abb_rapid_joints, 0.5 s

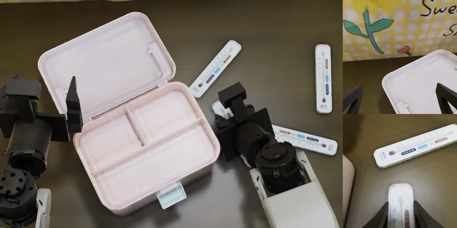R joints 15 -14 19 104 1 -39 12, 463 -67 16, 62 36 -70, 51 -86 0, 29. L joints -30 4 2 -127 3 27 1, 448 242 200, 94 -1 -35, -2 -100 -1, 90. Camera 159 23 1048, 28 1 -96, 5 -100 0
T_ROB_R: MoveAbsJ [14.9,-13.6,19.1,103.7,1.4,-38.6,11.8], vmax, fine, tool0;
T_ROB_R: g_MoveTo 29.1;
T_ROB_L: MoveAbsJ [-30.3,3.8,2.1,-126.9,3.5,27.2,0.6], vmax, fine, tool0;
T_ROB_L: g_MoveTo 89.7;

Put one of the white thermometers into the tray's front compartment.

T_ROB_R: MoveAbsJ [14.1,-19.1,16.9,105.3,-4.3,-34.3,23.7], vmax, fine, tool0;
T_ROB_R: g_MoveTo 0.0;
T_ROB_L: g_MoveTo 89.4;
